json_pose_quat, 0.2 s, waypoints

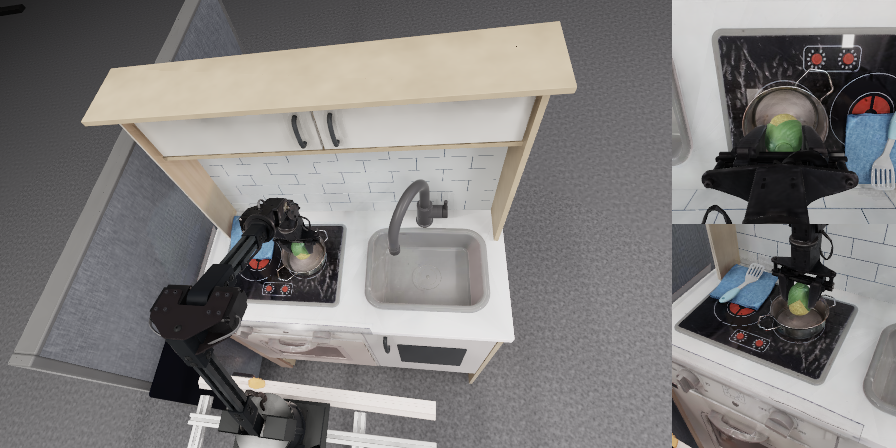R 335 11 66, 1 0 -100, -2 100 0, 35. Camera 6 -251 764, 47 23 -85, 13 -97 -19
{"arm": {"position": [0.335, 0.011, 0.066], "rotation": [0.006, -0.009, 1.000, 0.001], "gripper": 0.035}}

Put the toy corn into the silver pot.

{"arm": {"position": [0.336, 0.014, 0.044], "rotation": [0.004, -0.011, 1.000, 0.000], "gripper": 0.028}}
